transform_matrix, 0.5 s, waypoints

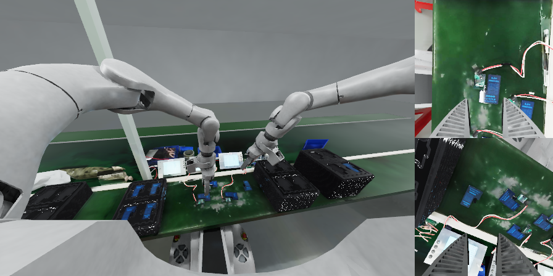R 264 -201 193, 28 20 -94, -59 81 0, 50. L 191 35 96, -1 4 -100, 98 20 0, 57. Base. Camera -240 25 654, 88 -1 -48, -1 -100 0
right matrix: -0.760 -0.586 0.282 0.264 -0.550 0.810 0.200 -0.201 -0.346 -0.003 -0.938 0.193; gripper: 0.050
left matrix: -0.201 0.979 -0.007 0.191 0.979 0.202 0.037 0.035 0.038 0.001 -0.999 0.096; gripper: 0.057
base: 0.000 0.000 0.000

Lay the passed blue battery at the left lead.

right matrix: -0.760 -0.586 0.282 0.264 -0.551 0.810 0.200 -0.201 -0.346 -0.003 -0.938 0.193; gripper: 0.051
left matrix: -0.252 0.968 0.001 0.186 0.968 0.252 0.004 0.060 0.004 0.002 -1.000 0.118; gripper: 0.058
